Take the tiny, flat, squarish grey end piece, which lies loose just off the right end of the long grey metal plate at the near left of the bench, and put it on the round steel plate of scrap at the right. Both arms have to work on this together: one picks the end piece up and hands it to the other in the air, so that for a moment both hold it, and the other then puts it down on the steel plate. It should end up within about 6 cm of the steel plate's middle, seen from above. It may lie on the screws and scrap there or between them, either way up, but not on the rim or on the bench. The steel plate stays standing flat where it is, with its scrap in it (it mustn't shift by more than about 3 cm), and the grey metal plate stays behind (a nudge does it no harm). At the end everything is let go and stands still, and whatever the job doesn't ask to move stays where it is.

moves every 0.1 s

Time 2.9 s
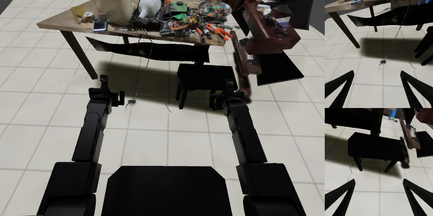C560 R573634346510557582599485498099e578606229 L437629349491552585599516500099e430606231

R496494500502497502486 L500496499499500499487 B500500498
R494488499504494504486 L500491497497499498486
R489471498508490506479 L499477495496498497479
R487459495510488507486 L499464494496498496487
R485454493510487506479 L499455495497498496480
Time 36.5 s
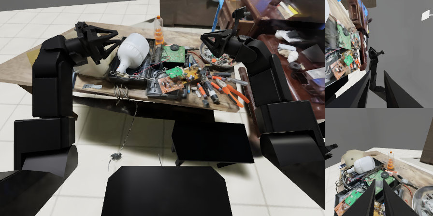C560 R535572370424509564565514575014e591588269 L464561350593493537498401487028e415594260

R532512522492510494500 L498503501
R531513520492509494500 L499502501
R531512520493509493500 Le492496499
R533513522492510492500 Le491496499
R530513521492509494500 L498502499
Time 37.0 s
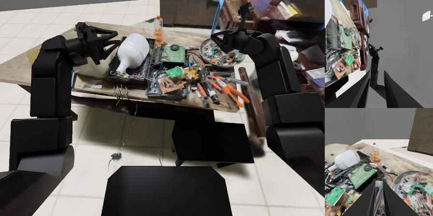C560 R548578380436527572577515562014e594584273 L464561350593494537498401488028e413593260

R529515521493509494500
R530519521491509493500
R528519518491508493500
R526521518492508493500
R525525518491509492500
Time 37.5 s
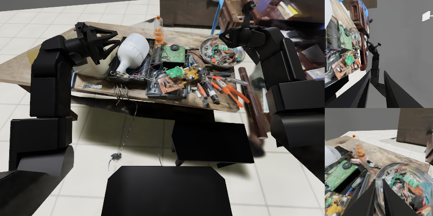C560 R563585391454544577588513546014e596577279 L464561350592494538499401488028e413593260

R523526517491508493500
R519527515491508494500
R520531515490509493500
R516531513491507494500
R508530510491506494500
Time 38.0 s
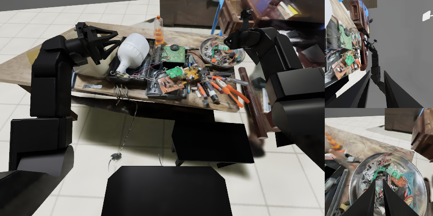C560 R574597399472559575595507530014e595572285 L464561350592494538499401488028e413592260

R504529506492506495500
R501525503494505496500 Le495498500
R501522502495504497500 Le495498500
R501517502496502497500
R501512502496502497500
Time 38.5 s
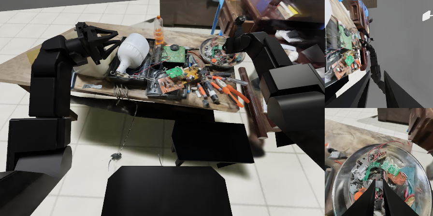C560 R577606401481567572597503522014e592570289 L464561350593494538499401487028e412592260

R500511501497502498500
R498511501497502498500
R497513500496502497500
R497511500497502497500
R497510500497502498500
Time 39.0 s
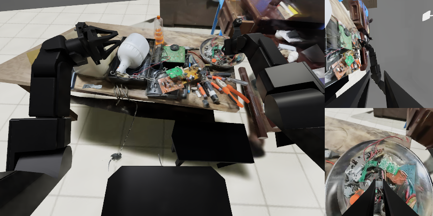C560 R577609401487569571598501518014e590569290 L464561350592494538499401488028e412592260

R498508499
R498505499
R498503500
R498503500
R498503500
R498503500
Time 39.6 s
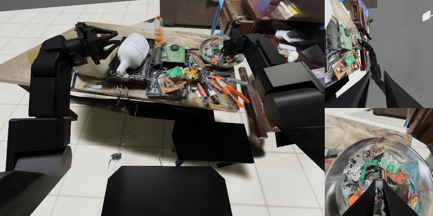C560 R577611401488571569599501517014e589569291 L464561350592494538499401487028e411592260

R498502500
hold
hold
hold
R500501500500500500514
R500500500500500500514
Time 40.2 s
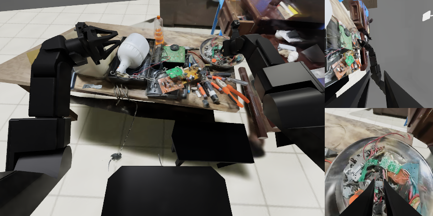C560 R577611401488571569599501517022e589569291 L464561350592494538499401488028e411592260

R500500500500500500509
hold
hold
hold
R500494500
R500488499
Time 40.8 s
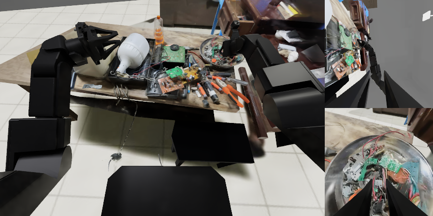C560 R577611401488573568599500517027e589569290 L464561350592494538499401488028e411592260

R500471495
R500458492
R502454486504499501500
R507463478
R506475480
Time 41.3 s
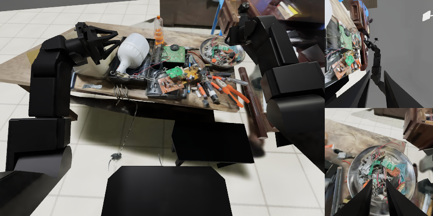C560 R575593395488573568598500518027e592572287 L464561350592494538499401488028e411592260

R503483486
R502493491
R505500494
R507506495
R507506495
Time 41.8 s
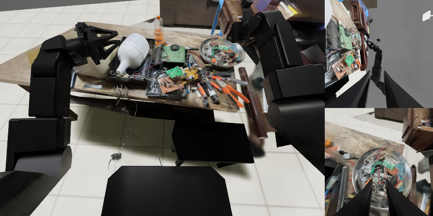C560 R574588394488571569598499518027e593573285 L464561350592494538499401488028e411592260

R506506495
R505504496
R502501498
hold
hold
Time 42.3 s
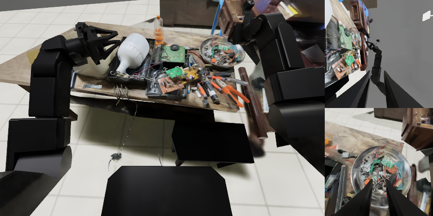C560 R576590393488571569598500518027e594574284 L464561350592494538499401488028e411592260

hold
hold
hold
hold
hold
hold
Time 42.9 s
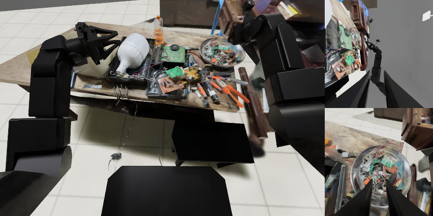C560 R576590392488571569598500518027e594574284 L464561350592494538499401488028e411592260

hold
hold
hold
hold
hold
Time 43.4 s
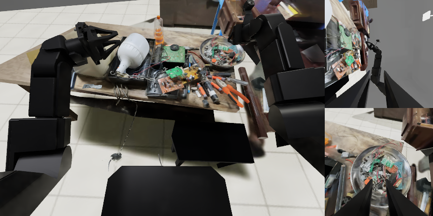C560 R576590392488571569598500518027e594574284 L464561350592494538499401488028e411592260

hold
hold
hold
hold
hold
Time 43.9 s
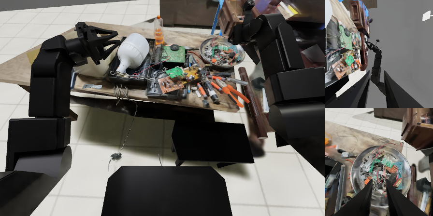C560 R576590392488571569598500518027e594574284 L464561350592494538499401488028e411592260

done
